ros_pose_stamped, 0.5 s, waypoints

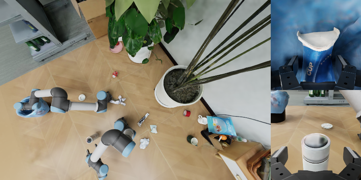R -343 -240 247, -4 97 -25, 100 5 0, 85. L -769 525 100, -14 9 -99, 53 85 0, 56. Camera 222 -190 1437, 12 19 -97, 85 -53 0
right_pose: {position: {x: -0.3434, y: -0.2396, z: 0.2474}, orientation: {x: -0.547, y: -0.572, z: -0.423, w: 0.442}}
right_gripper: {position: 0.0848}
left_pose: {position: {x: -0.7687, y: 0.5251, z: 0.0996}, orientation: {x: -0.272, y: -0.959, z: -0.025, w: 0.080}}
left_gripper: {position: 0.0558}

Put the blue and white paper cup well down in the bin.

right_pose: {position: {x: -0.3435, y: -0.2397, z: 0.2473}, orientation: {x: -0.547, y: -0.572, z: -0.422, w: 0.442}}
right_gripper: {position: 0.0850}
left_pose: {position: {x: -0.7663, y: 0.5248, z: 0.0922}, orientation: {x: -0.272, y: -0.959, z: -0.025, w: 0.078}}
left_gripper: {position: 0.0158}
